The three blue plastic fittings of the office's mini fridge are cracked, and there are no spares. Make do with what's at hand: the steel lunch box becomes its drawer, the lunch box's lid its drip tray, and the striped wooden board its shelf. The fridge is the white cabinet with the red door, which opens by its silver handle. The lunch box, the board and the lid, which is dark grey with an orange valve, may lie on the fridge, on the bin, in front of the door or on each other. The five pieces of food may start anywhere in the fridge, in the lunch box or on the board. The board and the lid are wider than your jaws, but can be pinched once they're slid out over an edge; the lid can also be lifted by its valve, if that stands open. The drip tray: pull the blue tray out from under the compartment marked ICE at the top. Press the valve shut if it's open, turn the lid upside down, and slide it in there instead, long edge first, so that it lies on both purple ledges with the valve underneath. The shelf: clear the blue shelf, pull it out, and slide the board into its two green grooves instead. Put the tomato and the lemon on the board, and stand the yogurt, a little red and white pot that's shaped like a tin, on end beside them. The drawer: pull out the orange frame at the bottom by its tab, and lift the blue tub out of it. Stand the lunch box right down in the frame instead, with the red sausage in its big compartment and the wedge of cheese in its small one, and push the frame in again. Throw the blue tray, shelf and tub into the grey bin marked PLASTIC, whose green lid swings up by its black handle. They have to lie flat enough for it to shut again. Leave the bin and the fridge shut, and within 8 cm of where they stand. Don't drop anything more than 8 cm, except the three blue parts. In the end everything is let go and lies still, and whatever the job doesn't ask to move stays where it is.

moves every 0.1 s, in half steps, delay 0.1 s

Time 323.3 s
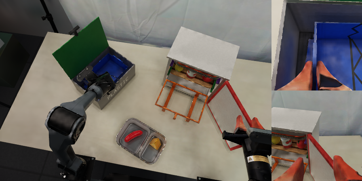C565 R593652303519530593598496481041 L445716366455581539563498577005

L497506496
L497506496
L497506496
L497506496
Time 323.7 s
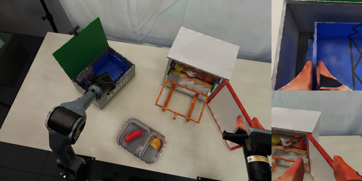C565 R593652303519530593598496481041 L445716366455580539563497577005

L497506496
L499504496
L499504496
L499504496
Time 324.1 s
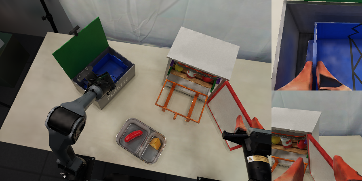C565 R593652303519530593598496481041 L445716366455580540564497577005

L499504496
L499504496
L499504496
L499504496
L499504496
L500504498
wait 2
L500502498498500500522
L500502498498500500522
L498498500498500502515
L499490506
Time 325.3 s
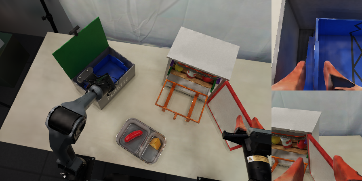C565 R593652303519530593598496481041 L445718365456581538563498578025

L499488506
L499488506
L499490506
L522454486
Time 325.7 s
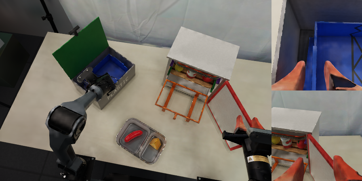C565 R593652303519530593598496481041 L445718365456581538563498578025

L543418467
L514408451504500510500
L474418443507498515500
L437450450506498523500
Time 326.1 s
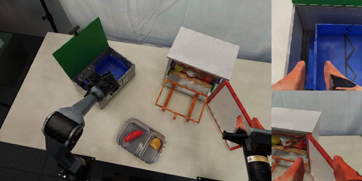C565 R593652303519530593598496481041 L447705360452578540563498578025

L418474457507500527500
L413486466507500527500
L433492477507498519500
L437492476507500519500
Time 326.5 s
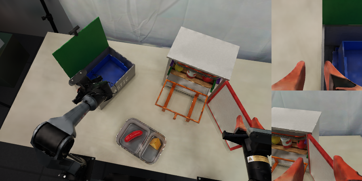C565 R593652303519530593598496481041 L434701353441569541562506578025

L434492470508504521500
L423492464508504525500
L441494475507504519500
L440498479507510515500
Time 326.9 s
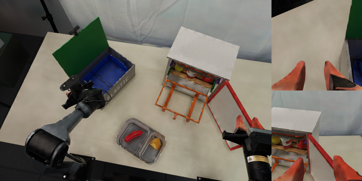C565 R593652303519530593598496481041 L423700348433560543562512578025

L434502480506516513500
L421506476505520515500
L447504484504516512500
L463508512502526498500
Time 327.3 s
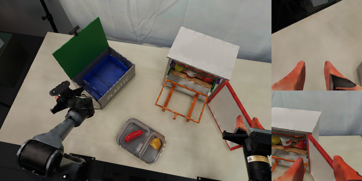C565 R593652303519530593598496481041 L411701344432554549566516573025

L470514537500534486500
L472506561501544482500
L480494574505550479500
L482470578512554484500
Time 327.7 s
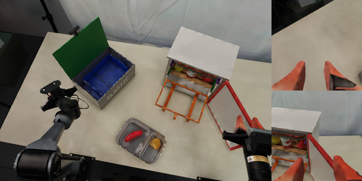C565 R593652303519530593598496481041 L405702351447559561579508561025

L483448580516554487500
L477432569522554496500
L471420557525552502500
L468416540527548506500
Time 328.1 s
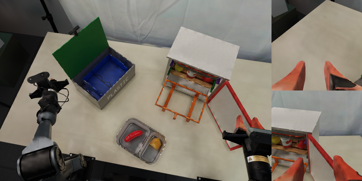C565 R593652303519530593598496481041 L399692363468554578592499538025

L468414528526546512500
L475416520527546518500
L480420515527546518500
L491430522529546516500
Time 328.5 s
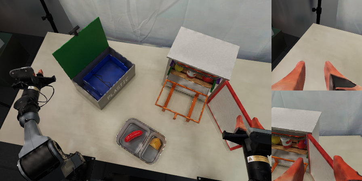C565 R593652303519530593598496481041 L392679366484540590599503516025

L503436530530546511500
L520452547531546505500
L531464564533546501500
L541480574531540493500
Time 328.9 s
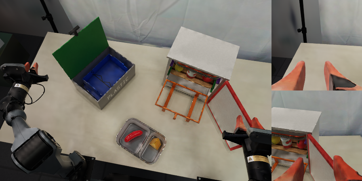C565 R593652303519530593598496481041 L392672373505526596599507493025

L547492577529534489500
L551496577524530488500
L555500574524528486500
L556502572526526486500
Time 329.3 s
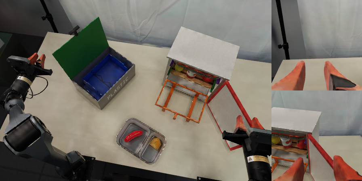C565 R593652303519530593598496481041 L399674385523515596597504476025

L558506571528526485500
L543498550522518488500
L550484510513512494500
L561472476504506497500
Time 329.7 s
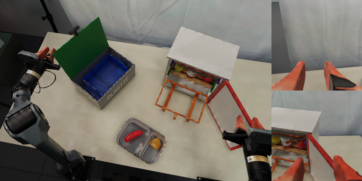C565 R593652303519530593598496481041 L406677394533505594594501467025

L574468459500506498500
L581472450492506501500
L578478445486504502500
L588478441483506505500
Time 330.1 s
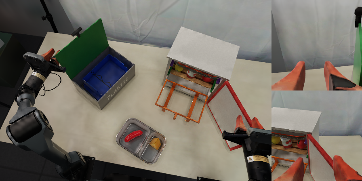C565 R593652303519530593598496481041 L415674387533510594594501467025

L572482456488508502500
L572494456486510502500
L575506451482508501500
L586512441478508504500
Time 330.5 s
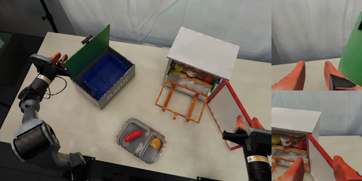C565 R593652303519530593598496481041 L425673380534520592594502465025

L569508454484508501500
L564518455486506500500
L563530453484506501500
L570540446480506503500
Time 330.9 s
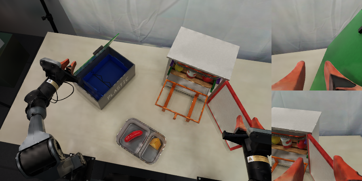C565 R593652303519530593598496481041 L435675372535530589593502463025

L556532458484504503500
L550540461484504503500
L548550462482502503500
L554562457480504503500
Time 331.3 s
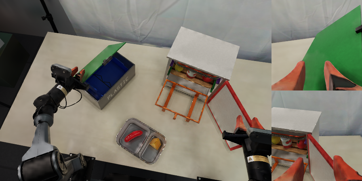C565 R593652303519530593598496481041 L443682366536539585592501461025

L543548465484502503500
L537552468485502505500
L536560470481502505500
L536572470479502506500
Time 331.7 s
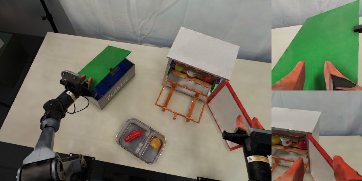C565 R593652303519530593598496481041 L449691361535549580591501459025

L528560475483502505500
L519556481484502503500
L516552487486502502500
L514550490488500500500
